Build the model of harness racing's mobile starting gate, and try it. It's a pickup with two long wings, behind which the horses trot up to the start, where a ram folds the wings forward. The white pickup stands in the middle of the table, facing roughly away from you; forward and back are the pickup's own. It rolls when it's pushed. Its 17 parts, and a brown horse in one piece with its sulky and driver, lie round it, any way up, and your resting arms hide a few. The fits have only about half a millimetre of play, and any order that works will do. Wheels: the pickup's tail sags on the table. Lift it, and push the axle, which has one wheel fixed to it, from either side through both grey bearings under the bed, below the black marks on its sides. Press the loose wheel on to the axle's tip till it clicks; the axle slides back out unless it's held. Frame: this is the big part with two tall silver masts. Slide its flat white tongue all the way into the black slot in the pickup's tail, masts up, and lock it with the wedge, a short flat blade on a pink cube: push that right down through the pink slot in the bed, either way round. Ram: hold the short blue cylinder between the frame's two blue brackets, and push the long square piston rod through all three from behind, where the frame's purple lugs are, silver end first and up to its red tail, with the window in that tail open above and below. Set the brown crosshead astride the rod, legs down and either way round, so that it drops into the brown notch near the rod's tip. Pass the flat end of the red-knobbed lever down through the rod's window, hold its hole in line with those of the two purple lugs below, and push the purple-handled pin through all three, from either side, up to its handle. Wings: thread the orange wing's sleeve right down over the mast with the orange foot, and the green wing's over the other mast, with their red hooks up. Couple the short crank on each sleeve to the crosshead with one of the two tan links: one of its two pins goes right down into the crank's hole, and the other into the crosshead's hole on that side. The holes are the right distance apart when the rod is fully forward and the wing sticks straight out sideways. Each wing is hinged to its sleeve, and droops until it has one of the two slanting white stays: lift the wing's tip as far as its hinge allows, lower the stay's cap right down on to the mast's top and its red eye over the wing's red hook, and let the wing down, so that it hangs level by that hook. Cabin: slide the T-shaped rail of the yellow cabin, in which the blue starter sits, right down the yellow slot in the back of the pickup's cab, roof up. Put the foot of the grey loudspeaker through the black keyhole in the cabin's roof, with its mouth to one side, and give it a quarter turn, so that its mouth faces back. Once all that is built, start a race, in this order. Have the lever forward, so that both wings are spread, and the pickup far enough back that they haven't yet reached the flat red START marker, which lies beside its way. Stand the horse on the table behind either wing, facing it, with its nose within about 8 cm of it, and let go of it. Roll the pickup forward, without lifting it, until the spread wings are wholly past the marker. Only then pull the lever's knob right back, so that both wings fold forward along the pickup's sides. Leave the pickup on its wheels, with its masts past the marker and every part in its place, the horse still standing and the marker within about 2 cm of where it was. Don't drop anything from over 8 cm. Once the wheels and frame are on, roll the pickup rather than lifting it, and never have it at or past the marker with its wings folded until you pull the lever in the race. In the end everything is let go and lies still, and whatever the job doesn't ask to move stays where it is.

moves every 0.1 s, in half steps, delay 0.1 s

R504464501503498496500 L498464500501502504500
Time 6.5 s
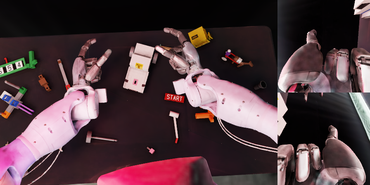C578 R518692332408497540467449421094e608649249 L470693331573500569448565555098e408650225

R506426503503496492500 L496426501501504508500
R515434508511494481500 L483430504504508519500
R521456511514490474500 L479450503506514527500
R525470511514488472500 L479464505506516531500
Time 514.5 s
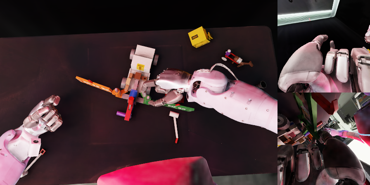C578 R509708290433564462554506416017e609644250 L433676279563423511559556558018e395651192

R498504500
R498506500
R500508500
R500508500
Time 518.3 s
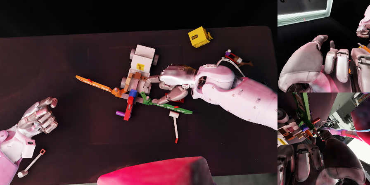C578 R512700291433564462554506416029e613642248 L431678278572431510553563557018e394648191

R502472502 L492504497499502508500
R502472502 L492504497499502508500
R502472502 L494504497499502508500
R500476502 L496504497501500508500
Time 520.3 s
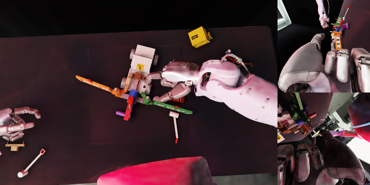C578 R512692292433564462554506416029e615639247 L417692269600505495499583556038e389633186

L481514491507508525500
L481512491507508525500
L479512491507508525500
L479514489506508527500
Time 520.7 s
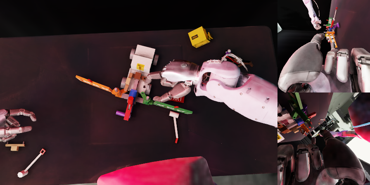C578 R512692292433564462554506416029e615639247 L413695266597524490487579560038e388630185

L481514489507508525500
L479512491507510525500
L479512491507510525500
L481512491509510523500
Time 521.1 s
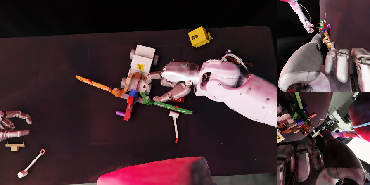C578 R512692292433564462554506416029e615639246 L409699264589543485476572565038e388626184

L481514489509510523500
L481514489507510525500
L479514489507512525500
L479516489509512523500
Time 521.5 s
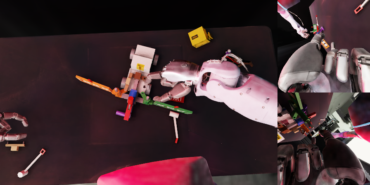C578 R512692292433564462554506416029e615639246 L405702261578559481469563571038e387623183

L481514491509512521500
L479514489507514523500
L481514489509514523500
L481514489509514521500
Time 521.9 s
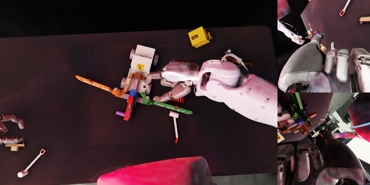C578 R512692292433564462554506416029e615639246 L401706259565573478466553578038e387621182

L480514487507514521500
L481514489507516521500
L481516489507516521500
L481516489509516521500
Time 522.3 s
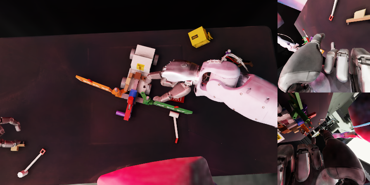C578 R512692292433564462554506416029e615640246 L397710257549584477468542585038e387619181

Re501510496 L479514489509516521500
Re501510496 L482514487508518519500
L482516487508518519500
L481514489508518519500
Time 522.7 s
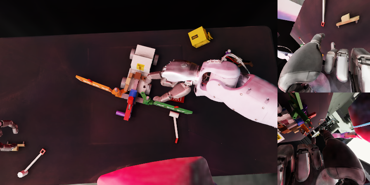C578 R512692292433564462554506416029e615641246 L392714254532592477473532591038e387617180

L489508494505510511500
L491508495503510508500
L487510492504514513500
L487510492504512513500
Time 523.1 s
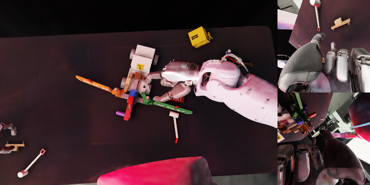C578 R512692292433564462554506416029e615641246 L389716252521595478480526594038e387617180

L489510492503510510500
L489508494503510510500
L491508495503510508500
L491508495503508506500
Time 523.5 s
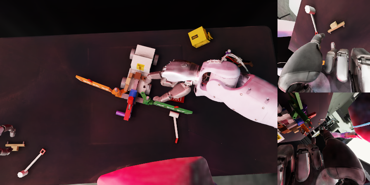C578 R512692292433564462554506416029e615641246 L387718251511597479486522596038e387616180

L493508495503508506500
L495508495501506506500
L495508495501504504500
L496506497501504504500
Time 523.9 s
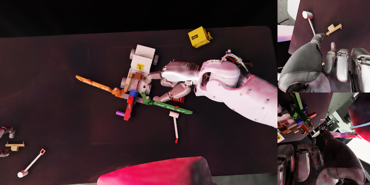C578 R512692292433564462554506416029e615641246 L385720250506598481489520597038e387616180

L496506497501504504500
L496506497502504502500
L496504497
L498504498500502502500
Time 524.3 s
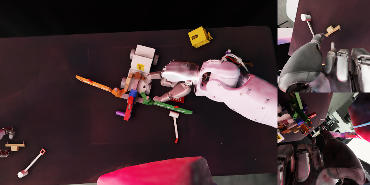C578 R512692292433564462554506416029e615641246 L384721249503598482491519598038e387617180

L499506496502504502500
L498508498
L498508498500502502500
L498506498499502504500
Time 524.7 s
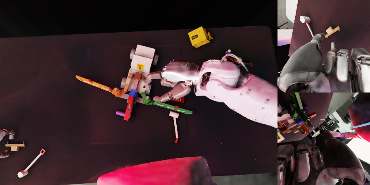C578 R512692292433564462554506416029e615641246 L384722249502598482493518598038e387617180

L498506498
L498506498502502502500
L496506497
L498504498
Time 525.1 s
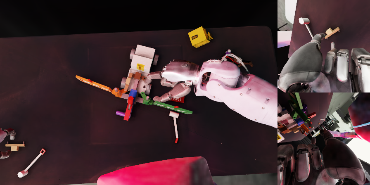C578 R512692292433564462554506416029e615641246 L384724249500599483494517598038e387617180

hold
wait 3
L498502500
L498506498500502500500
L500508498
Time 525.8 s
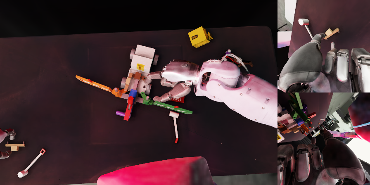C578 R512692292433564462554506416029e615641246 L383724248500599483494517598038e387618180

L502508498
L500506498
L498504498
L500506498
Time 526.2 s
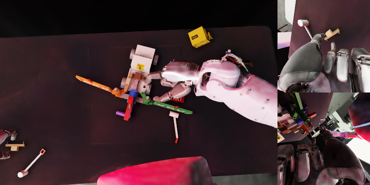C578 R512692292433564462554506416030e615641246 L383726248500599483495517598038e387619180

L500506500
L500506500
L500506498
L498508498502500500500
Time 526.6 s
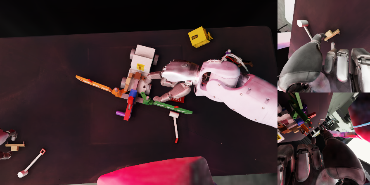C578 R512692292433564462554506416030e615641246 L384727248500599483495517598038e387619180

L498506500
L500506498
L500506498
L500506498
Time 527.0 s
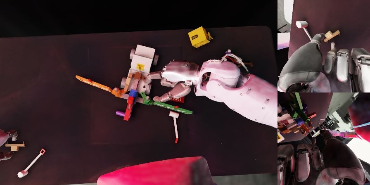C578 R512692292433564462554506416030e615641246 L384728247500599484495516599038e387620181

L498506500
L498508500502502498500
L500506498
L500506498
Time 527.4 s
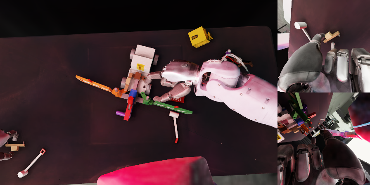C578 R512692292433564462554506416030e615641246 L383730247500599485496515599038e387621181

L500506498
L502506498
L500506498
L498508498
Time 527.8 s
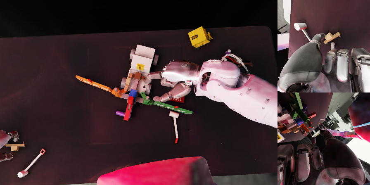C578 R512692292433564462554506416030e615641246 L384731247500599485496515599038e387622181

L500506498
L500504500500500500491
L500502500500500500491
L500502500
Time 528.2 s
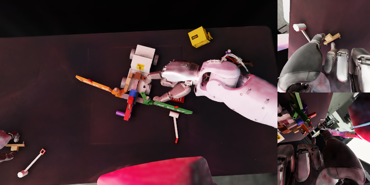C578 R512692292433564462554506416030e615641246 L383732247500599485496515599034e387622181

L500504500
L500504498
L500504498
hold
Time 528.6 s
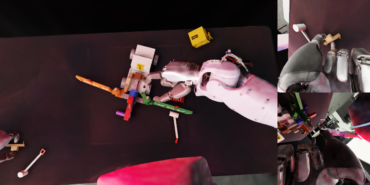C578 R512692292433564462554506416030e615641246 L384733246500599485496515599031e387623181

L498504500
L498504500
hold
hold
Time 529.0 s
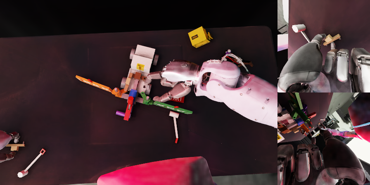C578 R512692292433564462554506416030e615641246 L383733246500599485496515599031e387623181

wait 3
L500502500502500500469
L500502500502500500469
L500500500500500500480
L500500500500500500480
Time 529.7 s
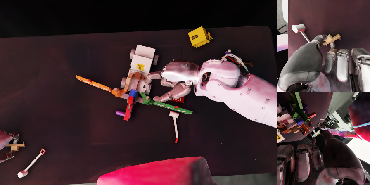C578 R512692292433564462554506416030e615641246 L383733246500599486496514599022e387623181

L500500498500500500480
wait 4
R492490497497500504500
R484482496493502505500
R483480494493502505500
R483478494493500505500
R483478494493500505500
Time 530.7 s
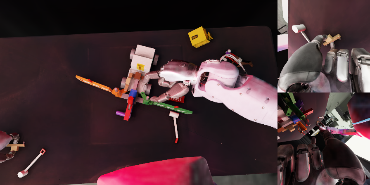C578 R509688291431560460553505415030e615641246 L383733246500599486496514599022e387623181

R481478493493502505500
R484482496493502505500
R484482496493500505500
R483480494493502505500
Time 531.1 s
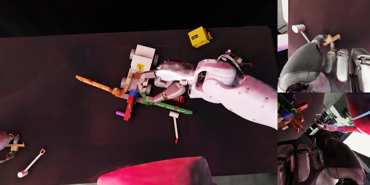C578 R506684289428555458552502415030e614641247 L383733246500599486496514599022e387623181

R483478494493502505500
R482478496493502505500
R481478493491500505500
R483478494493500505500
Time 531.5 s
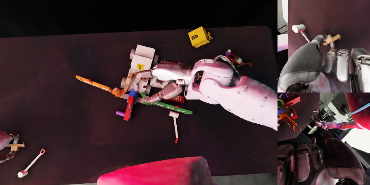C578 R502680288426550456551499414030e614641248 L383733246500599486496514599022e387623181

R485480494495502505500
R484480496493502505500
R482480496491502505500
R481478493491502505500
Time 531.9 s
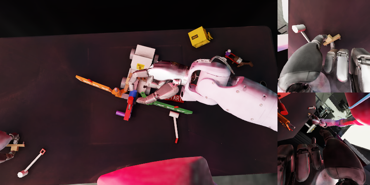C578 R499676287423545454550497414030e613642248 L383733246500599486496514599022e387623181

R483478494493502505500
R482478496493502505500
R480478495491502507500
R484482496493502505500
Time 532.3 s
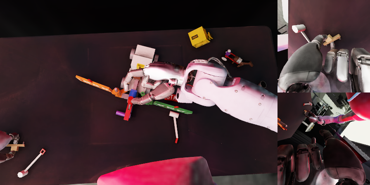C578 R495671286421539453549494413030e612642249 L383733246500599486496514599022e387623181

R484482496493502505500
R482478496491502505500
R480478495489502505500
R480478497491502507500
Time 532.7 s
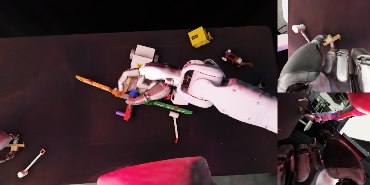C578 R491667285419533452548490413030e610643250 L383733246500599486496514599022e387623181

R482478496491502507500
R482480496489502505500
R484482496491502505500
R482482496491504505500
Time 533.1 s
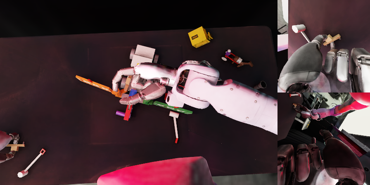C578 R488663284417527451547485413030e609643251 L383733246500599486496514599022e387623181

R480482497489504507500
R478480497489502507500
R480482497489502507500
R482484496491504505500
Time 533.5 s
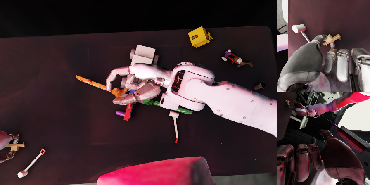C578 R483659283415519451546481413030e607645252 L383733246500599486496514599022e387623181

R480486495487504504500
R476486497485504508500
R474492497483504508500
R472496496481506508500
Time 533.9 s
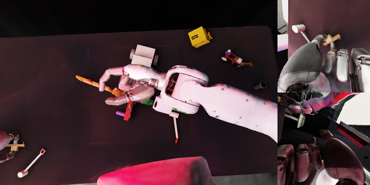C578 R479656282413510452545474414030e604647253 L383733246500599486496514599022e387623181

R472496498479506509500
R472498496479506509500
R472500498479508507500
R472500498477506507500
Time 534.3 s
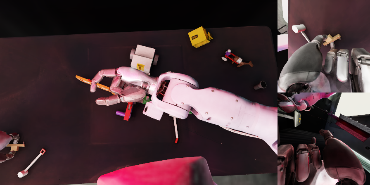C578 R473656281410497456542464417030e600651254 L383733246500599486496514599022e387623181

R472498498473506508500
R474500499471508508500
R474500499469510508500
R472500498467510508500
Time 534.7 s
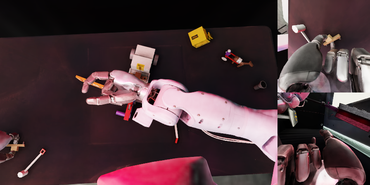C578 R467655280409483463540449424030e595656253 L383733246500599486496514599022e387623181

R474500499467510506500
R478500497465510505500
R482498498463510505500
R484498496463510503500
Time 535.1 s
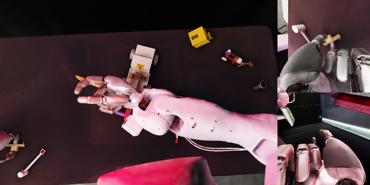C578 R462655280407471476537432436030e591662252 L383733246500599486496514599022e387623181

R489500494465510503500
R491500493466510501500
R493504493464510499500
R495508491464510499500
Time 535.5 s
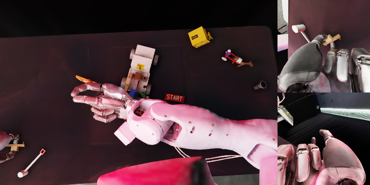C578 R459655278406466492534418454030e588666249 L383733246500599486496514599022e387623181

R497516490470508500500
R499522492478504499500e497510492
R501526494484504500500e501506494
R501526494488504498500
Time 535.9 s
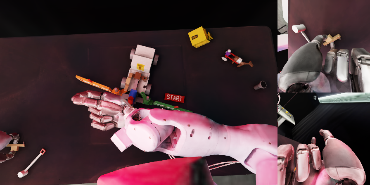C578 R459658277406466504532410470030e587670246 L383733246500599486496514599022e387623181

R501528494490502499500
R501526494490502499500
R501520496492502499500 L504490503
R500512498 L508478503
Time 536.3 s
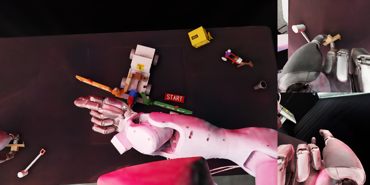C578 R459663275406467508530408476030e587672244 L384733246500599485496515599022e387622181

R500508498 L505472505500502500490
R500508498498500500500 L505472505
R500508498496500499500 L507472505500502502490
R500510498 L507470505
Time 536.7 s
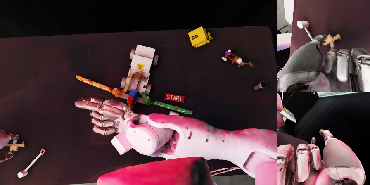C578 R459665275406467509530407478030e587673243 L385728247500599485497515599022e387619180

R500508500 L505480505500502500490
R500506500498500500500 L509484505500504500490
R500506498496502499500 L519482509498506502490
R500508498 L519482511498506502490
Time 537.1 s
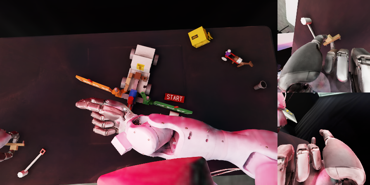C578 R459667275406468510530407479030e587673243 L388724247499599484500516599022e388616179

R500508498 L519482509
R500510498496500499500 L521482509500506502490
R500510498 L519480511500506502490
R500506500 L515484508
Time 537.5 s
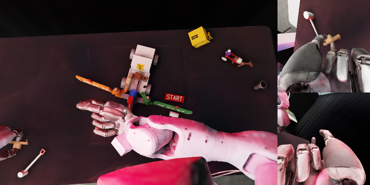C578 R459669274406468511529406481030e587674242 L392720249497599483503517599022e388614179

R500506500498500500500 L515486506500504502490
R500508498 L519484509498506502490
R500508498496502499500 L521482511498506502490
R500510498 L521484509500506500490
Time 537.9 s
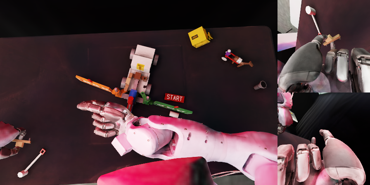C578 R459670274406469512529406483030e587674241 L396717250496598482507518598022e388613179

R500508498 L521484509500506500490
R500508498496500499500 L521482509498506502490
R500506500 L517486508
R500508500 L517486508500504502490
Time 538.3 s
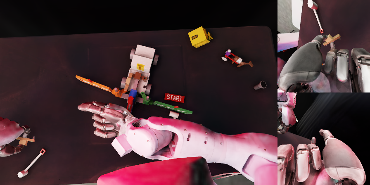C578 R459672274406469513529405484030e587675241 L400714252494598481510519598022e388613179

R500508498498500500500 L519484509500506502490
R500508498 L521484509498506500490
R500508498496502499500 L521484509498506500490
R500510498 L523482509500506502490
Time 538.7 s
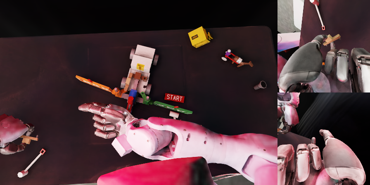C578 R459673273406470514528405486030e587675240 L404711253493598480514521597022e388613179

R500508498e501496504 L523482509500506502490
R500506500498500500500e503494506 L515486508
R500508500 L517488508498504500490
R500512498496500499500 L521486509498506502490
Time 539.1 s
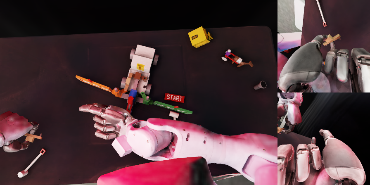C578 R459675273406470515528405487030e587675240 L408708255491598480517521596022e388614179

R500512498 L523484509500506502490
R500512498496502499500 L523482509500506500490
R500510498 L517486508
R501516496494500499500 L517490508498504502490
